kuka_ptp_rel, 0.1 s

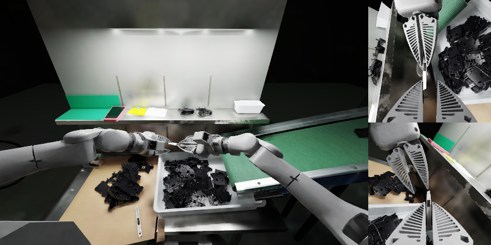R joints -71 -35 -29 -105 -7 -13 38, 356 30 282, 54 72 -43, 80 -29 53, 12. L joints 49 71 58 -123 8 18 -24, 349 101 281, 63 -49 -60, -62 14 -77, 32. Base. Camera -233 23 759, 86 -1 -51, 0 -100 0

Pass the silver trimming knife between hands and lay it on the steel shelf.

R: PTP_REL {A1 -2.36, A2 -0.91, A3 2.62, A4 -2.29, A5 1.57, A6 -0.57, A7 -0.77}
R: GRIP(0.0)
L: PTP_REL {A1 1.46, A2 0.71, A3 0.23, A4 0.77, A5 0.90, A6 -2.67, A7 3.67}
L: GRIP(40.0)
